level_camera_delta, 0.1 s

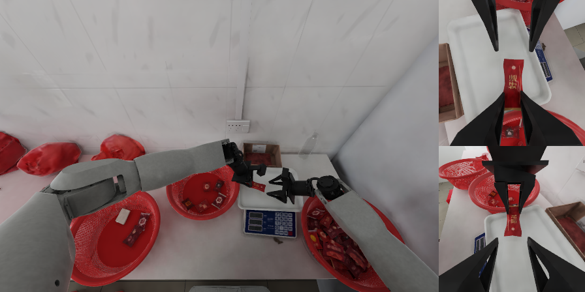R 217 649 330, -79 55 28, 34 1 94, 53. L 136 665 363, 50 84 -19, -34 -1 -94, 26. Base. Camera 820, 0 75 66, 100 0 0

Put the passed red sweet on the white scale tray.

R500500501500500500501 L500500501500500500494 B500500500
